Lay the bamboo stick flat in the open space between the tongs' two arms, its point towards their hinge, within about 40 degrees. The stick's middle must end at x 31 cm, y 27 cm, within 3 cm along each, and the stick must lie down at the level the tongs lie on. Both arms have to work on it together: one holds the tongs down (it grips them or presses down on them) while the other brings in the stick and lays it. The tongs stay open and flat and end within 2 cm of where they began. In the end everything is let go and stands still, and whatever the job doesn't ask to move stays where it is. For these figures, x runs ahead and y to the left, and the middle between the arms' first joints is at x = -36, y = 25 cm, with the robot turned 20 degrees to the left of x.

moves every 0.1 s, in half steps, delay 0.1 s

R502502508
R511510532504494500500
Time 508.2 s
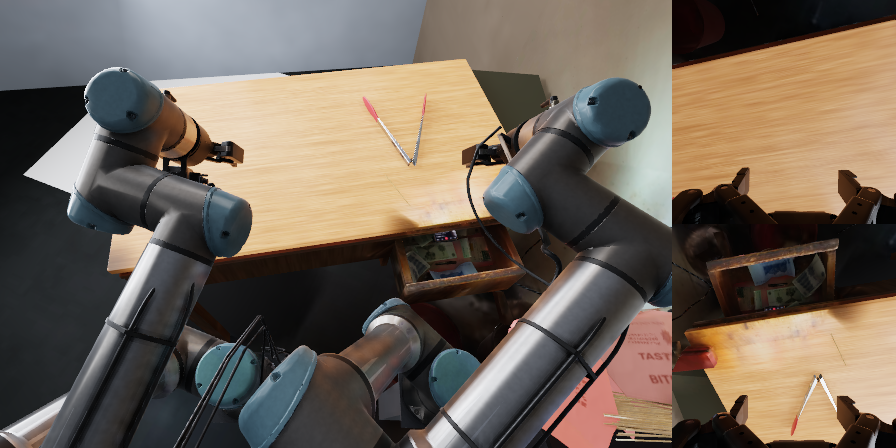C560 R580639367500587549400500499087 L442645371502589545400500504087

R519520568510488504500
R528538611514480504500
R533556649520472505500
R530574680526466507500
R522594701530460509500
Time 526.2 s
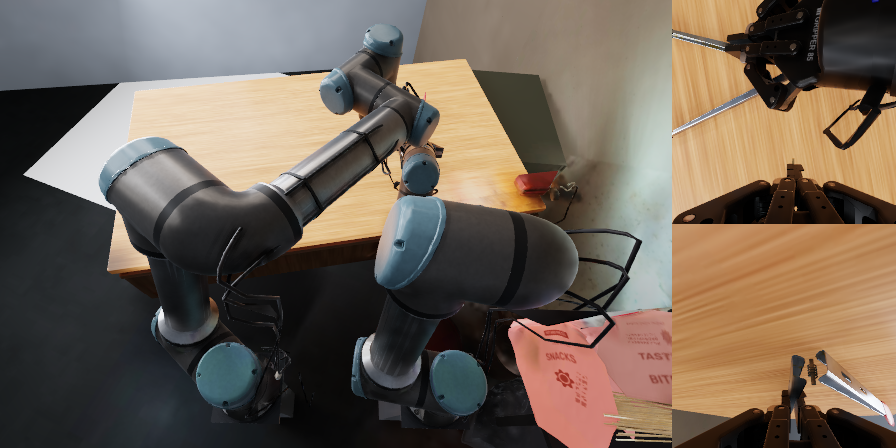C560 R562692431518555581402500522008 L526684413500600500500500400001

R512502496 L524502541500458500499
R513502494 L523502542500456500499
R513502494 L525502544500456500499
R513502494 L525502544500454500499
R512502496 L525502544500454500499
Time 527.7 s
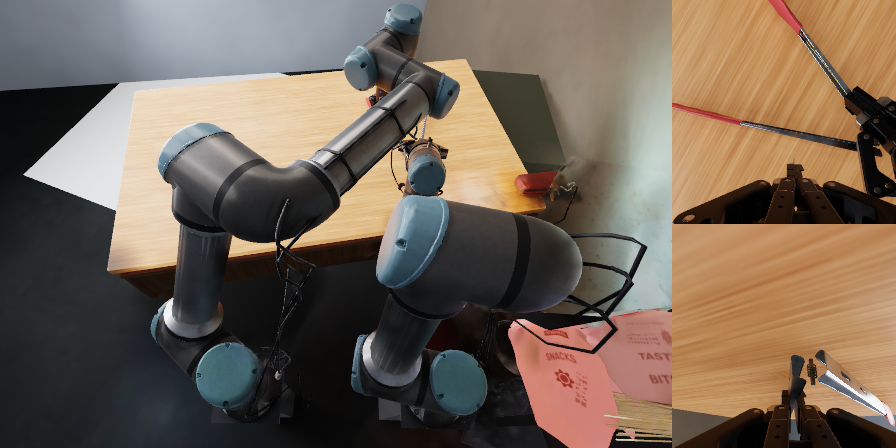C560 R565692430518556581402500522008 L538684431500600500564500423001

L526504542499454502499
L526506542499454502499
L527506540500454500499
L527506540500454500499
L527508540500454500499
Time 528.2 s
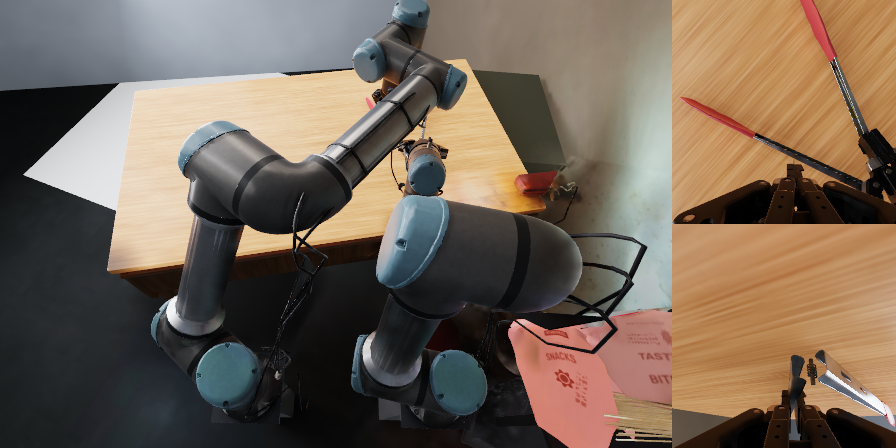C560 R565692430518556581402500522008 L542684437500600500580500440001

L528508538500454500499
L530508539500454500499
L531508538500454500499
L531508538500456500499
L531510538500456500499
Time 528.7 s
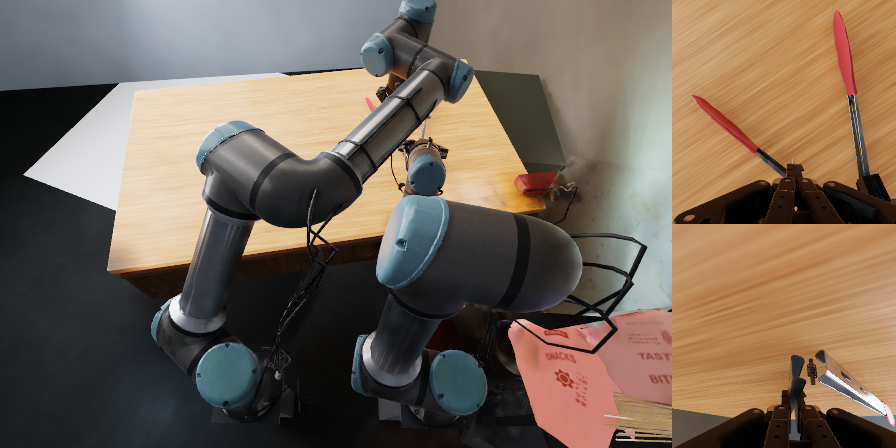C560 R565692430518556581402500522008 L546685443500600500592500461001

L532510536500456500499
L532512536500454500499
L533514534500454500499
L533514534500454500499
L532518532500458500499
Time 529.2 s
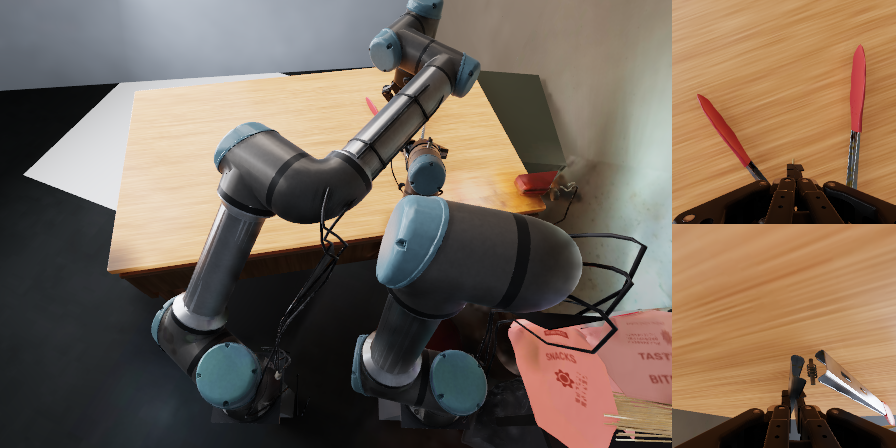C560 R565692430518556581402500522008 L551686448500600500599500483001

L532522532499462502499
L529528522499472502499
L526534516499482502499
L518530509500490500499
L514528499
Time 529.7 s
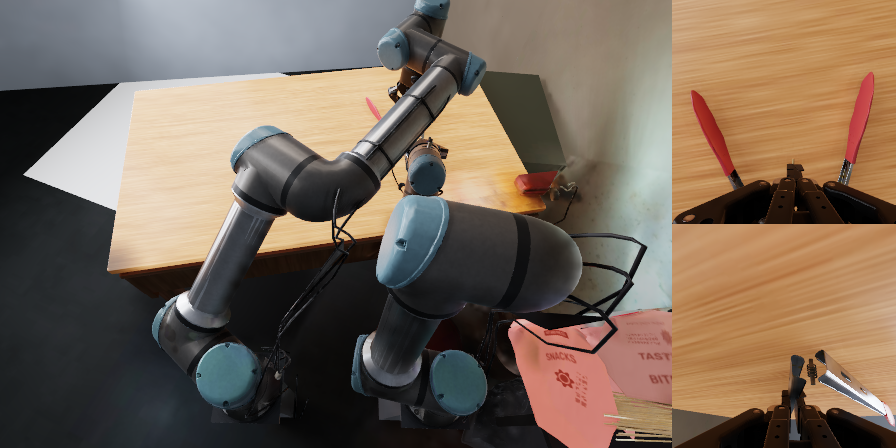C560 R565692430518556581402500522008 L555689452500600500600500500001

L511526493
L509526485
L507520481
L506514478
L504512479
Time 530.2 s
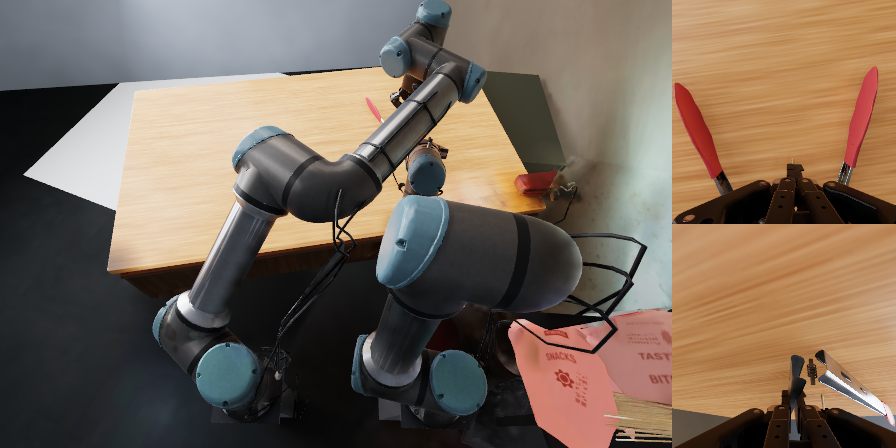C560 R565692430518556581402500522008 L557693451500600500600500502001

L504510479
L503506483
L502504485
L502504485
L501504487
